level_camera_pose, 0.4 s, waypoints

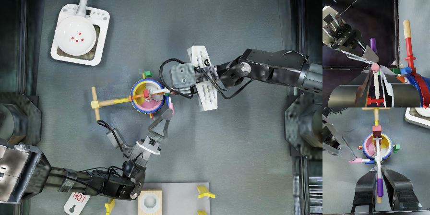R 43 707 97, -63 77 -11, -18 0 98, 5. L 23 711 33, 44 0 90, -1 100 0, 10. Camera 849, 0 100 7, 100 0 0
R511677274437577489482500598005 L506678258544500590499600500010

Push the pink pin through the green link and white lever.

R511677274437577489482500598000 L505678260542500591500600500000
